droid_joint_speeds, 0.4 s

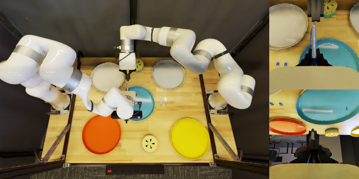R joints -28 57 -130 46 100 60, 99 76 182, -79 -1 -61, 1 -100 0, 0. L joints -13 12 -58 43 63 50, 28 79 134, 61 0 -79, 0 -100 -1, 10. Camera -306 39 1015, 37 -1 -93, 0 -100 0

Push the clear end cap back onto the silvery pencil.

[0.08, -0.92, 1.26, -0.48, -0.64, -0.18, 0.77, 0.00, 0.00, 0.00, 0.00, 0.00, 0.00, 0.96]
